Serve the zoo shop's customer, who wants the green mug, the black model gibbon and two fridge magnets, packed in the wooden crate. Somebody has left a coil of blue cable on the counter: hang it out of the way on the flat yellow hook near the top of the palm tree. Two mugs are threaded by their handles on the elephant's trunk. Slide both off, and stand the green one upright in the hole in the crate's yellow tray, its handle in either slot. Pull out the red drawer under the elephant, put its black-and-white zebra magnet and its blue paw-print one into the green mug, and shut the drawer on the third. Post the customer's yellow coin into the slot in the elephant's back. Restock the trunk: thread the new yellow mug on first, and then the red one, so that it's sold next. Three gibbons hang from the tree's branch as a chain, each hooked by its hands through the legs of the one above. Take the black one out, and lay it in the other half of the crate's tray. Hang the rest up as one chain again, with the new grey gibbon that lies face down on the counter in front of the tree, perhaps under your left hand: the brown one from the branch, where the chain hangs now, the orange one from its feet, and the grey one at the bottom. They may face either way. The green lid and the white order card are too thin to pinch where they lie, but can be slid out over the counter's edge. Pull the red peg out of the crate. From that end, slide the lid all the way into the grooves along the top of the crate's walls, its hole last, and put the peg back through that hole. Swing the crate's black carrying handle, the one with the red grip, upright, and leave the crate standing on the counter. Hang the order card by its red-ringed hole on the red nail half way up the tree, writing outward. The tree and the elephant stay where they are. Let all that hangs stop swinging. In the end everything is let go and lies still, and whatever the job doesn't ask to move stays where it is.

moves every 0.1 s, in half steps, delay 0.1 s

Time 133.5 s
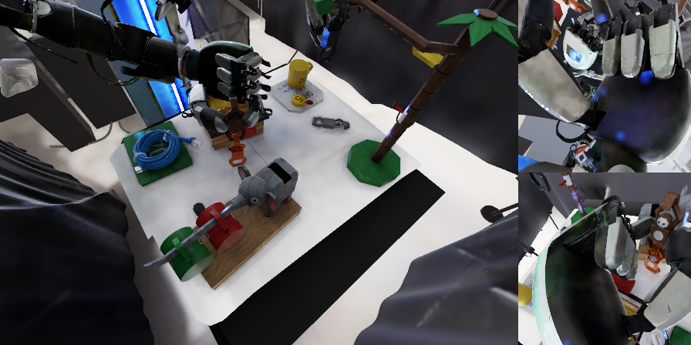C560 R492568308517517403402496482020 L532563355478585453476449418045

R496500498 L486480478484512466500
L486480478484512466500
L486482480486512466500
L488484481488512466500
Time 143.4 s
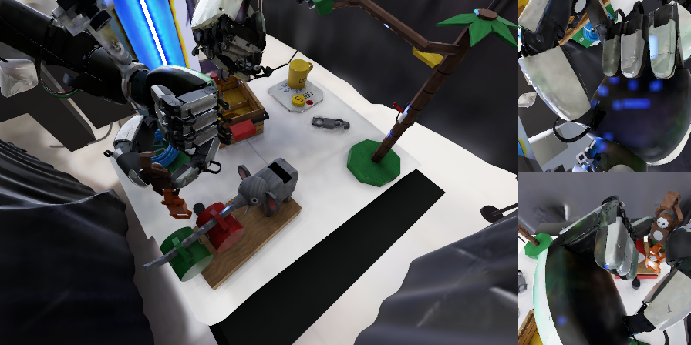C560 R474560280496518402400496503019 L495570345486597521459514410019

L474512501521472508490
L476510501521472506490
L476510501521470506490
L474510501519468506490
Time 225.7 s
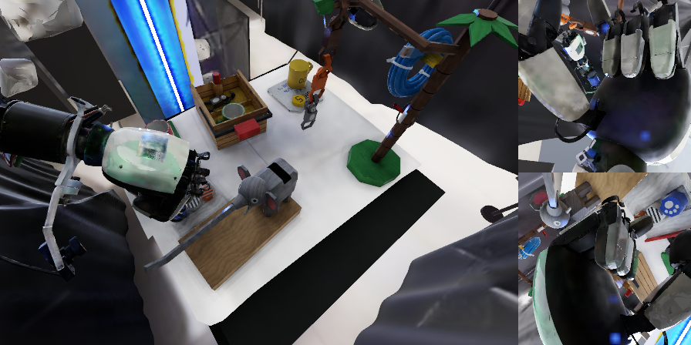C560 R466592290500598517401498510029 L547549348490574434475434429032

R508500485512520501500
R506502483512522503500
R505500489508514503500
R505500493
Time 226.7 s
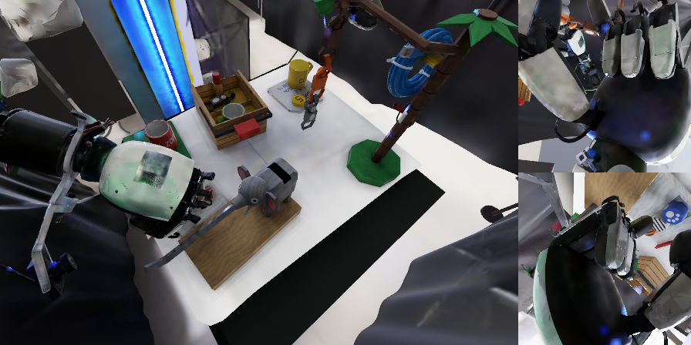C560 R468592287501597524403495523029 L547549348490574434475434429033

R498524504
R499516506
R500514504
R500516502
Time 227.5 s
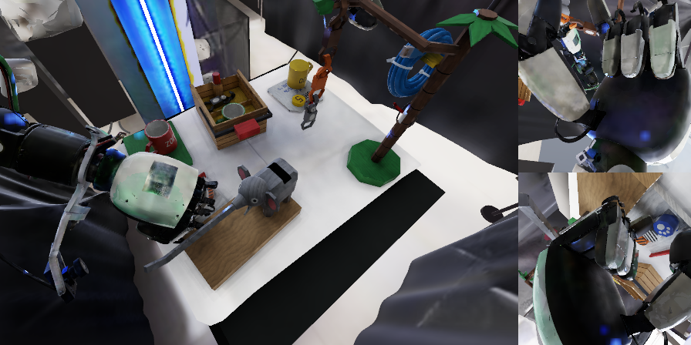C560 R468598286501597524403495523029 L547549348490574434475434429033

R499508506
R499508506500498502469
R497508506500498502469
R498508504500500502482
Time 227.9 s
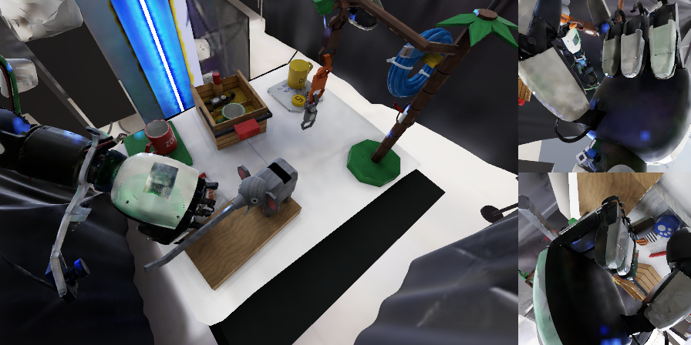C560 R468598286501597524403495523021 L547549348490574434475434429033

R498506504500500502482
R498506502500500502482
R498506502
R498504502
R498504502
R498504502
R498504502
R498504500
R498504502
R498504502
R498504502
R498504502
R498504502
R498504502
R498504502
R498504502
R498504500
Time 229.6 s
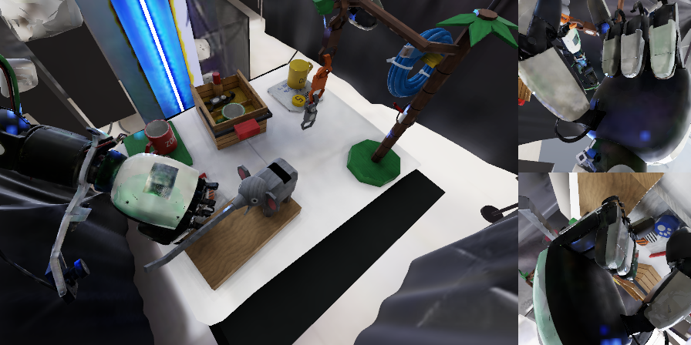C560 R468598286502597524403496524021 L547549348490574434475434429033

R498480502
R500456502
R510448519
R522442533497502492490
R530448552501504492490
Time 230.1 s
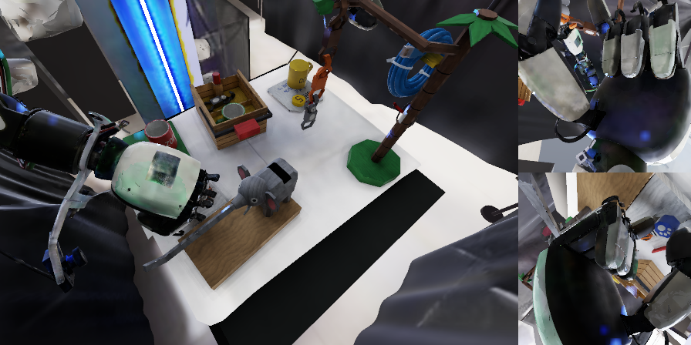C560 R468594290498597523403492523021 L547549348490574434475434429033

R533450564503502492490
R531452560501500494490
R531454560501500494490
R531454560499500494490
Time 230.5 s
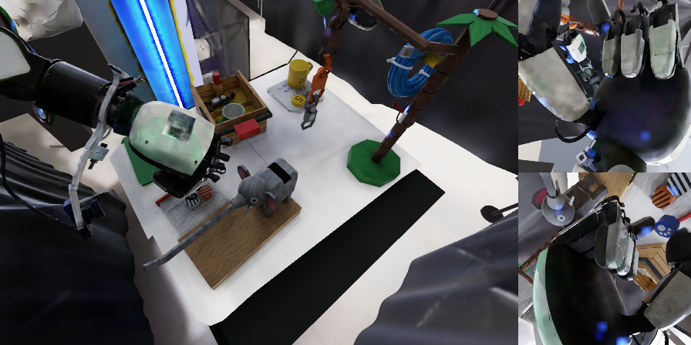C560 R474588303499597524403493525021 L547549348490574434475434429033

R531456560501500492490
R533460564501498492490
R533464564501498492490
R535466566501498492490
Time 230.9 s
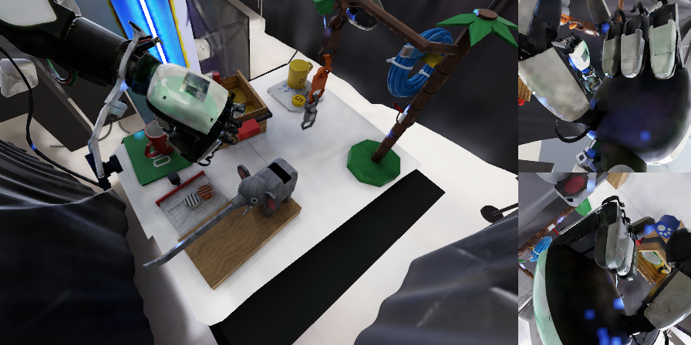C560 R478583312500597523404494526021 L547549348490574434475434429033

R536472573501496492490
R536476573503494494490
R532480568501492494490
R525482547503496494490
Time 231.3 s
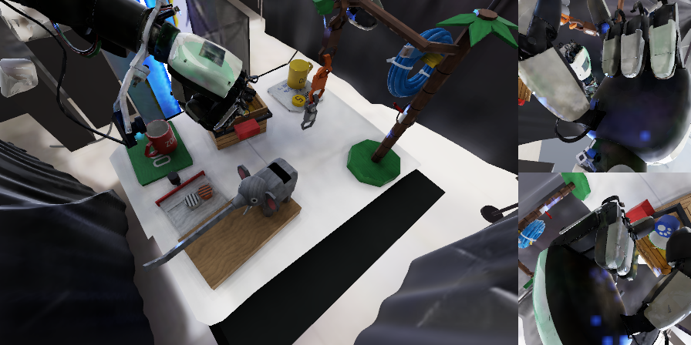C560 R483581325501598522403496524021 L547549348490574434475434429033

R518490536502496496490
R516494532
R515496530
R513496528504496496490
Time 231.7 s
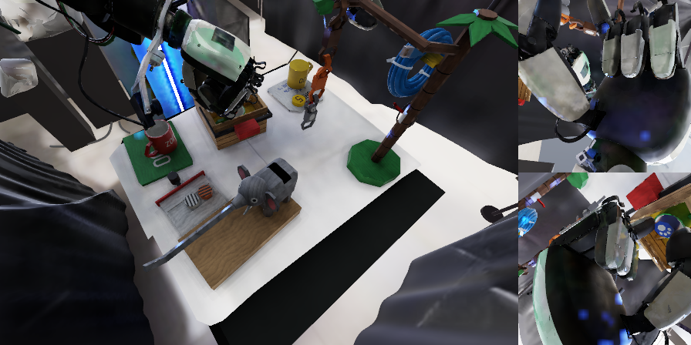C560 R486581332502597522403496523021 L547549348490574434475434429033

R511494525504494498490
R510492517
R510492517
R510492517
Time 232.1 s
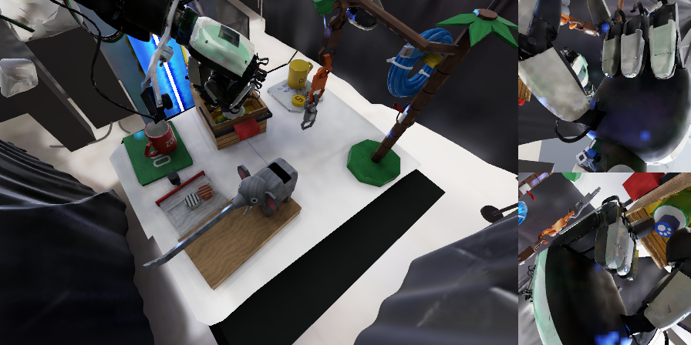C560 R487582336500597523402495521021 L547549348490574434475434429033

R510492515
R509494513
R507492507
R504490502
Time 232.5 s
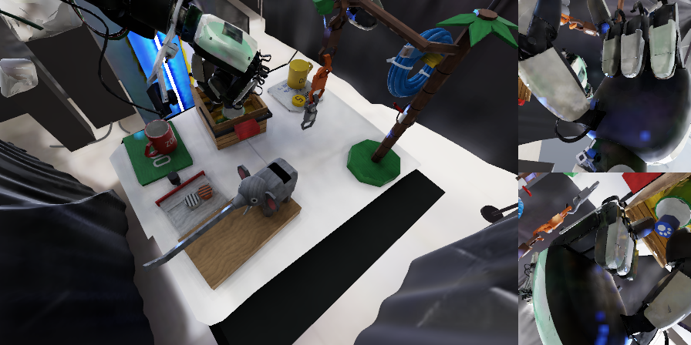C560 R488582339501597523402496521021 L547549348490574434475434429033

R504490500
R504490500
R504490498
R504490498
R504490498
R502494498
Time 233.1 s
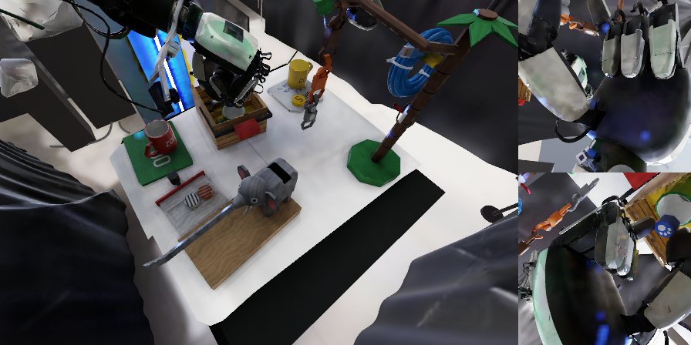C560 R489581339501597524402496520021 L547549348490574434475434429033

R500496498
hold
hold
hold
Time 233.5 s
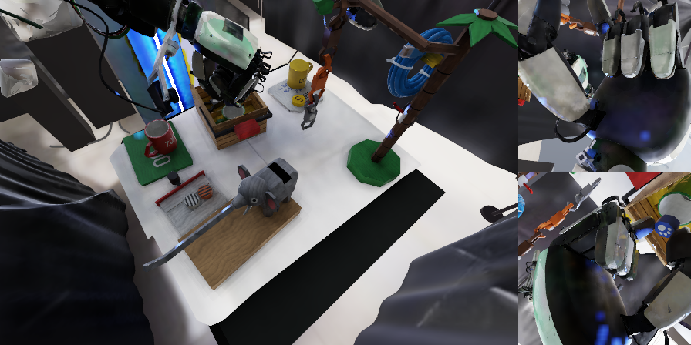C560 R489581339502597524402496521021 L547549348490574434475434429033

hold
R500510500
R500520498
R498524498
R498516498
R500514500500498500490
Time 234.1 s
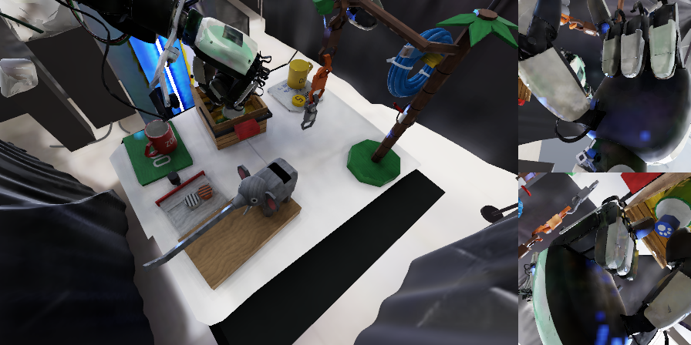C560 R489583339502597524402497521021 L547549348490574434475434429033

R502516502
R500520500
R500520500
R500514502
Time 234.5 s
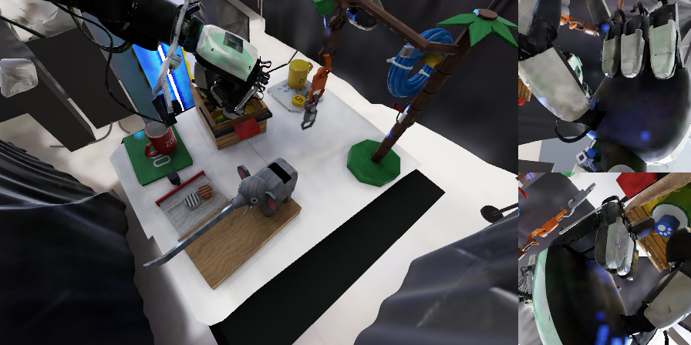C560 R489586339502597525402497521021 L547549348490574434475434429033

R498508502
R500504502
R500504500502500500516
R500502500502500500516
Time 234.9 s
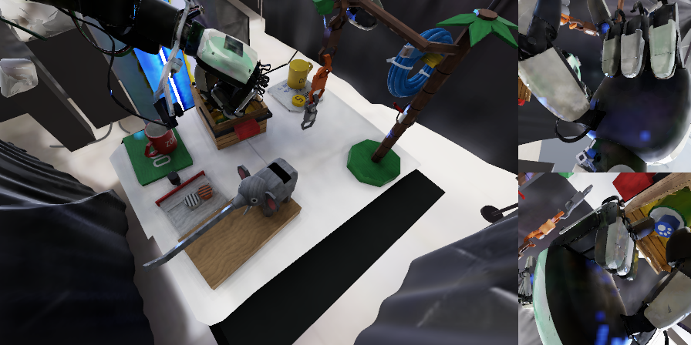C560 R489587339502597525402497520021 L547549348490574434475434429033

R500502500500500500513
R500502500500500500508
R500502502500500500506
R500500502500500500505
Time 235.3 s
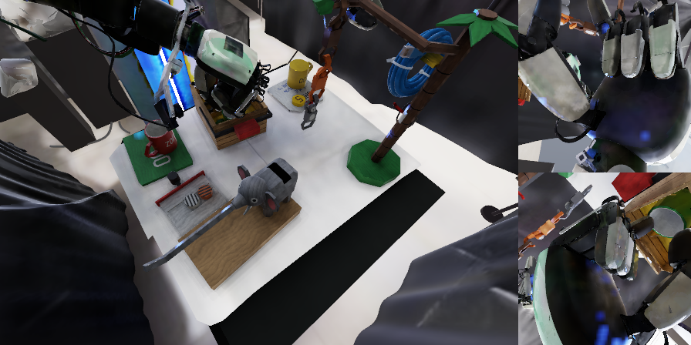C560 R489587339502597525402497520026 L547549348490574434475434429033

R500500500500500500505
R500500500500500500505
R500500500500500500505
R500500500500500500505
R500500500500500500505
R500500500500500500505
R500470498500502498505
R500442496
R491444471500506498506
R480464445502512498506
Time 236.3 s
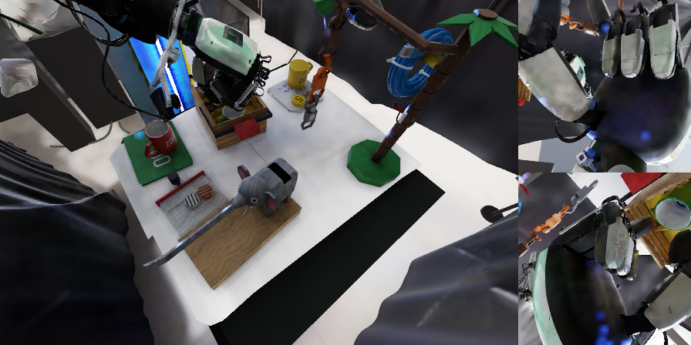C560 R489582338502597524402497520027 L547549348490574434475434429033

R468492426502514502506
R465504417500514504505
R465510417499512506505
R476508447502508504505
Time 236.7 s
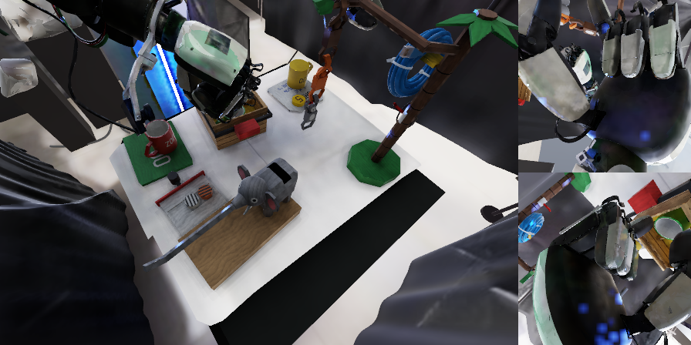C560 R484580327502597525403496526029 L547549348490574434475434429033

R480514449502506502505
R477520439502504504505
R472526428501504506505
R482516446502508502500
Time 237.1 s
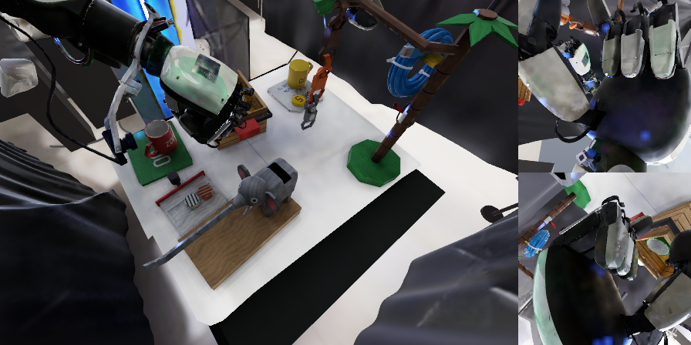C560 R480583317500597525404493527029 L547549348490574434475434429033

R484518448
R485524442498498500500
R483528436498496502500
R486520450
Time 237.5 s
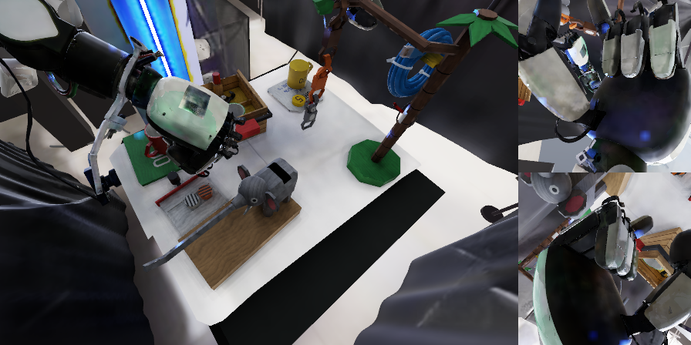C560 R477587307500597526405492529029 L547549348490574434475434429033

R490514461500498498500
R494512465500494496500
R496512467500494496500
R494510469
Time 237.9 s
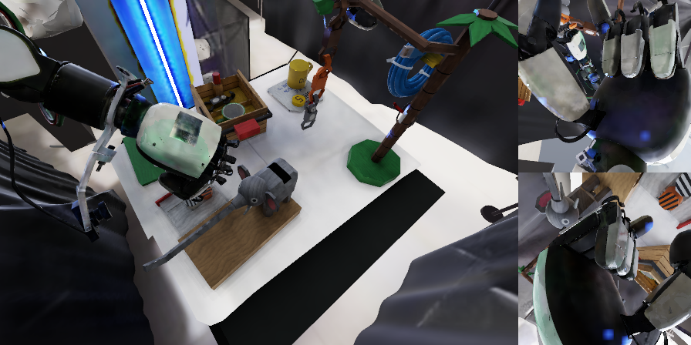C560 R475589299500597525404493526029 L547549348490574434475434429033

R497508475500498498500
R498506482
R498506484500498498500
R496506485498498498500
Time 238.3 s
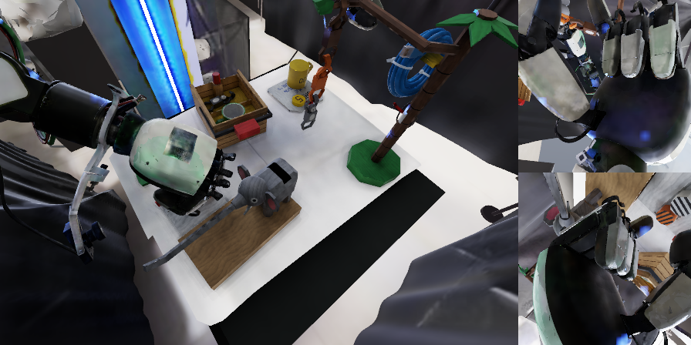C560 R474591294501597525403494525029 L547549348490574434475434429033

R496506485
R497504488500498498500
R499502490
R500502496
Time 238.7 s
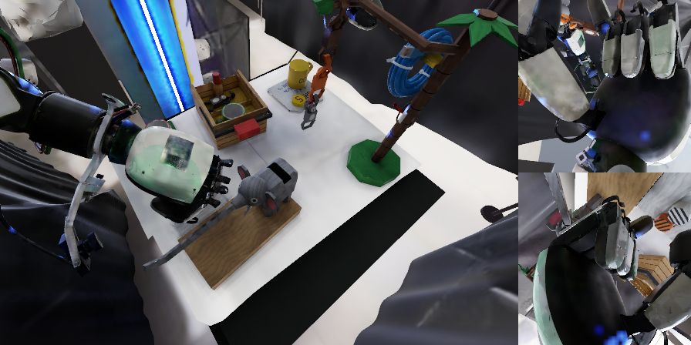C560 R473592292502597524403496524029 L547549348490574434475434429033

R500500498
hold
hold
hold
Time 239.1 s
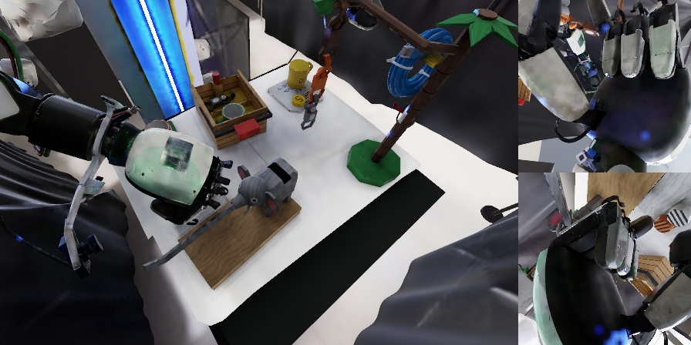C560 R473592291501597524403496523029 L547549348490574434475434429033

R498510500
R498520502
R495524506
R499514506
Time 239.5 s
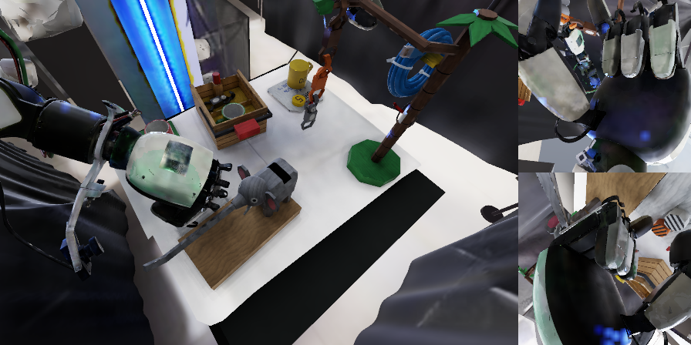C560 R473594291501597523403496523029 L547549348490574434475434429033

R500512504
R500514502500500502500
R498516504
R498516504
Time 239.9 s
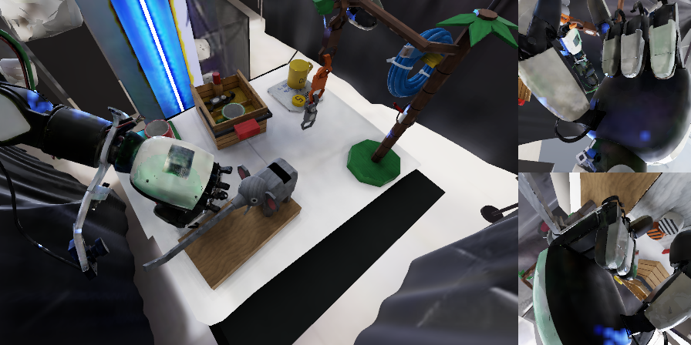C560 R473597292501597524403495523029 L547549348490574434475434429033

R498514504
R498508502
R500504502
R500504502500500502469
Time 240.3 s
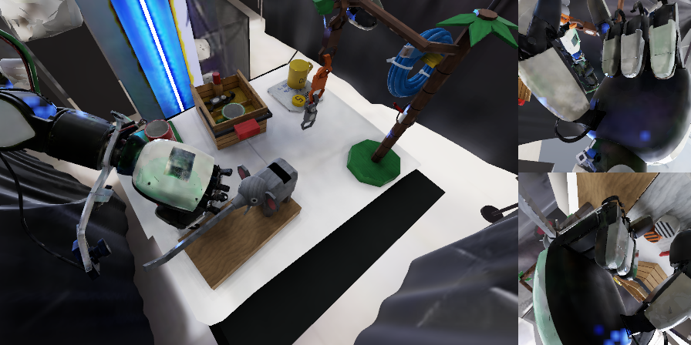C560 R473598292501597524403496524029 L547549348490574434475434429033

R500504502500500502469
R500504502500500502481
R500504502500500502483
R500504502500500500483
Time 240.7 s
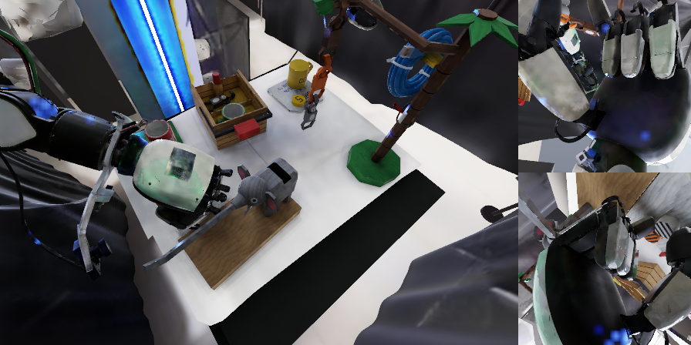C560 R473598292501597524403495524021 L547549348490574434475434429033

R500502502500500500483
R498502504
R498502502
hold
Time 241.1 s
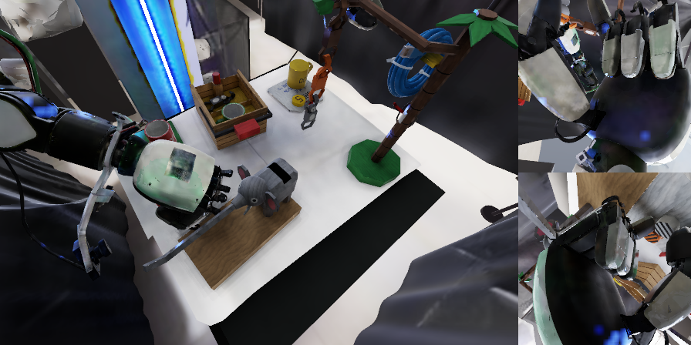C560 R473598292501597524403496524021 L547549348490574434475434429033

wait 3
R500478500
R502452502
R514440522498506500490
R523438541498512500490
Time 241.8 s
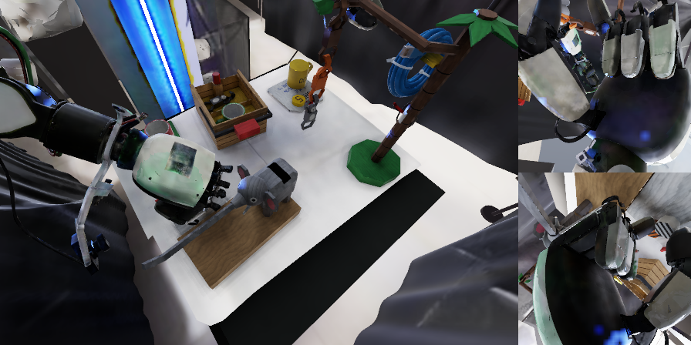C560 R472595293499597525403492525021 L547549348490574434475434429033

R527446562502514498490
R529450566500508498490
R528452568500508498490
R526456567500506496490
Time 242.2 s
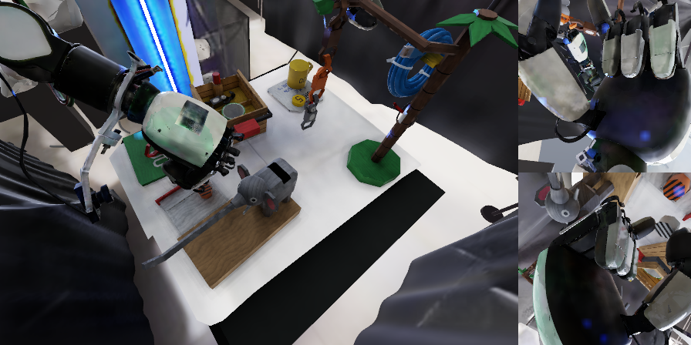C560 R477587304499597524406491532021 L547549348490574434475434429033

R528460570501500494490
R528462570499496494490
R521472547
R522480551499494494490
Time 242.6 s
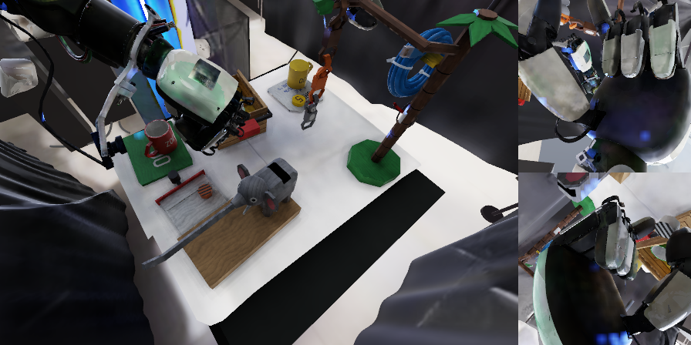C560 R481581316501597524406492534021 L547549348490574434475434429033

R523484561499492494490
R524484567499488494490
R522484555501490494490
R519492542502490496490
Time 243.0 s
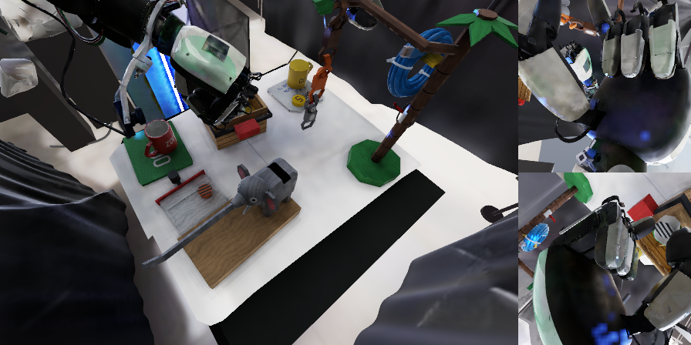C560 R484579328501597523404495528021 L547549348490574434475434429033

R516496536502492496490
R514500534502492496490
R513500530500492496490
R511498527500492498490
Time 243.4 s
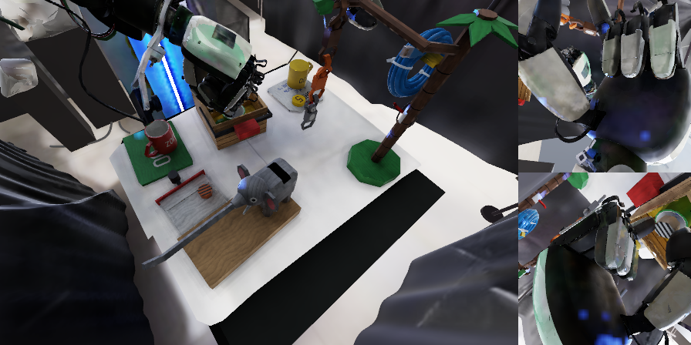C560 R486580334502597524403496524021 L547549348490574434475434429033

R510496521500494498490
R508496517
R508498515502496496490
R508498517502494498490
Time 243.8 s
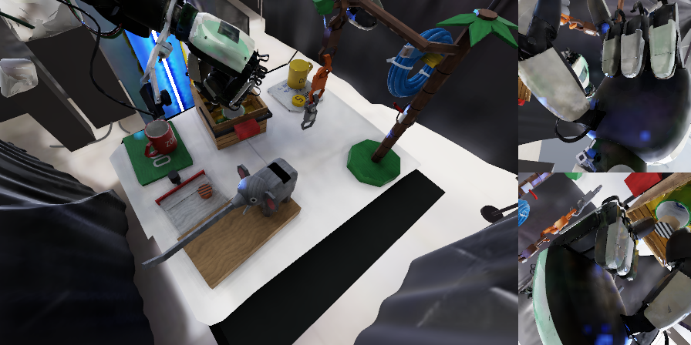C560 R487581337501597523403496522021 L547549348490574434475434429033

R506496515
R507494511
R505492507
R506492503
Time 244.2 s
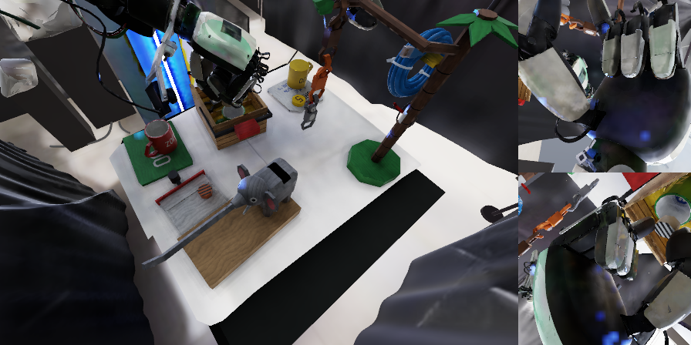C560 R488581339500597524402495520021 L547549348490574434475434429033

R504492500
R504492500
R504492500
R504494500
R502496500
hold
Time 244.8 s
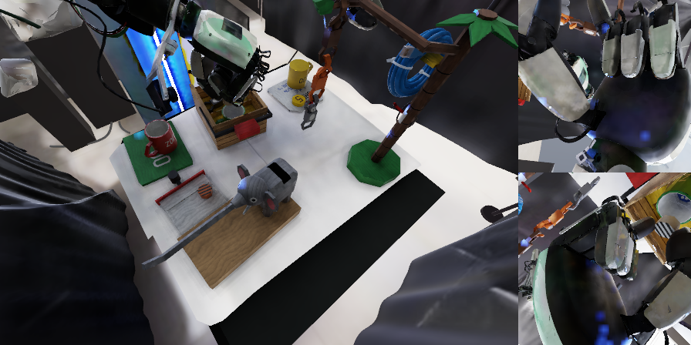C560 R488581339501597524402496520020 L547549348490574434475434429033

hold
hold
R500510498
R502520496500500498490
R501526494
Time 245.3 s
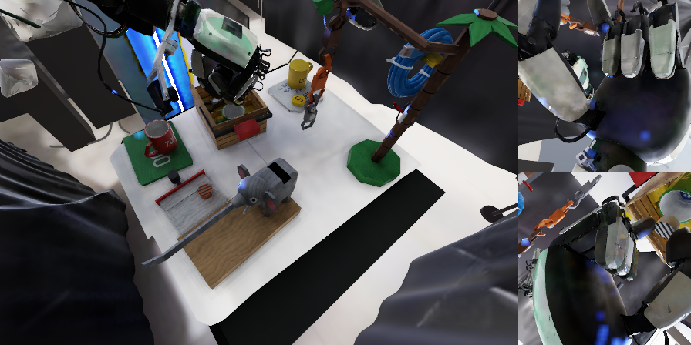C560 R488581339502597525402497520020 L547549348490574434475434429033

R499518494
R500514498
R502516500
R500520500
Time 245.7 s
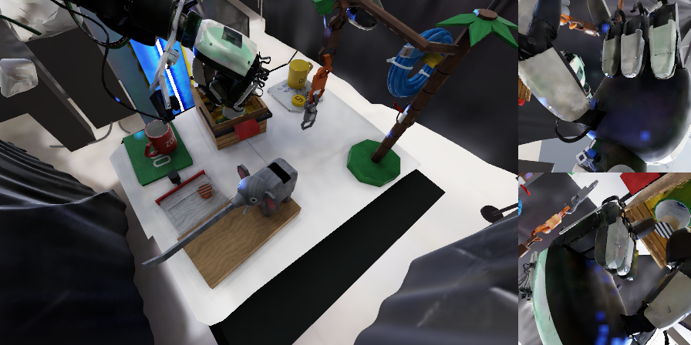C560 R489584339503597525402497520020 L547549348490574434475434429033

R500520498
R500516498500498500490
R500510498
R500506498
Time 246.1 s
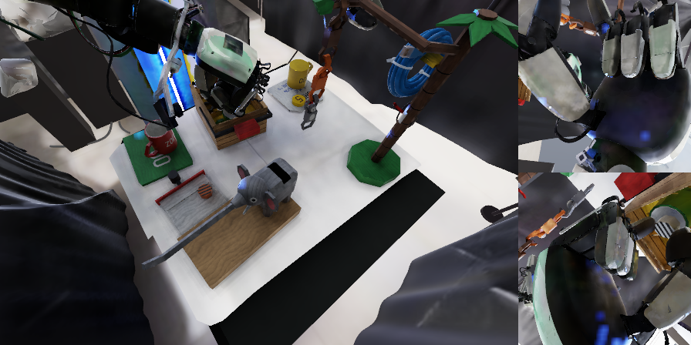C560 R489587338503597525402498519020 L547549348490574434475434429033

R500504500500500500516
R500504500500500500516
R498504500500500500513
R500502500500500500508
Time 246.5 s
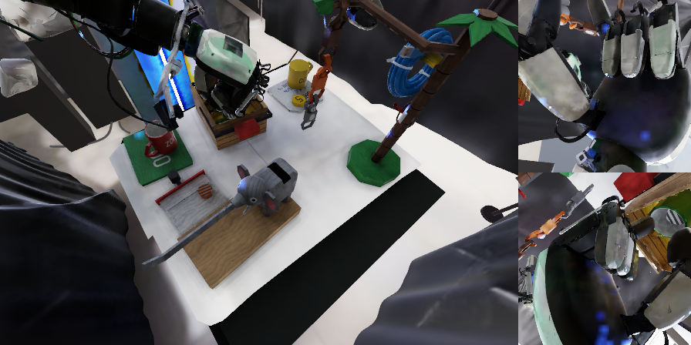C560 R489587338503597525402498519025 L547549348490574434475434429033

R500502500500500502507
R500500500500500500506
R502500500500500500505
R500500500498500500505
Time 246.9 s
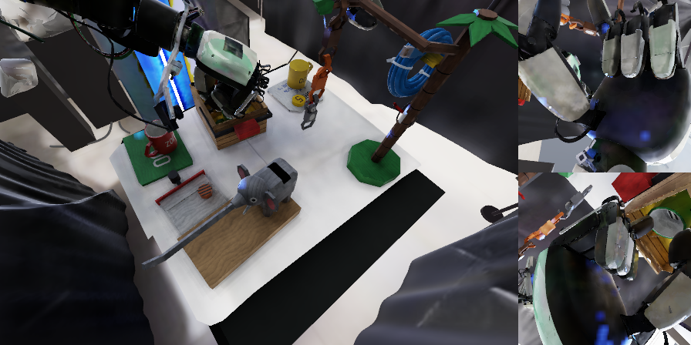C560 R489587338502597525402498519027 L547549348490574434475434429033

R500500502502500500505
R500500500500500500505
R500500500500500500505
hold
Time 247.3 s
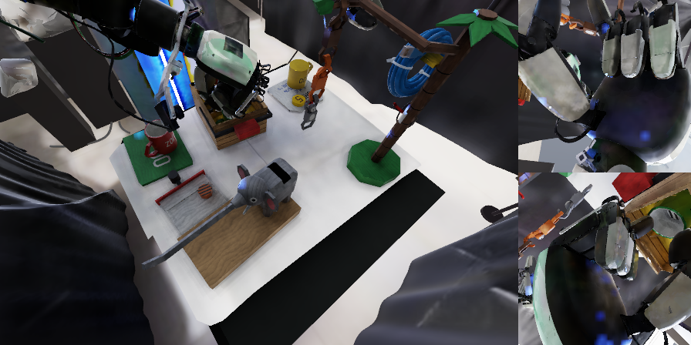C560 R489587339502597525402497519027 L547549348490574434475434429033

hold
R498470498
R498442496498498498500
R488444484494490495471
R473462475488482497471
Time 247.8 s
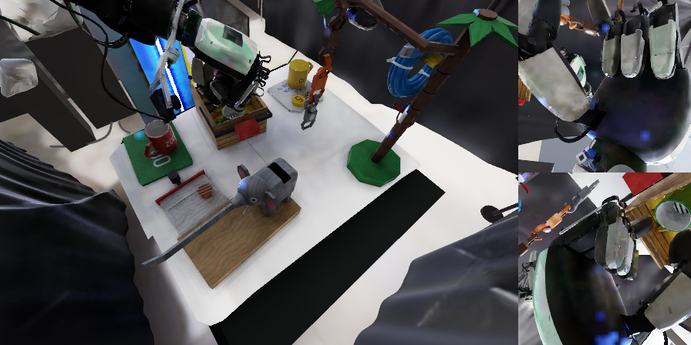C560 R488581338502597523401498516024 L547549348490574434475434429033

R453486456484478500482
R444496447482476500500
R440504443480474500500
R438510443480474500500
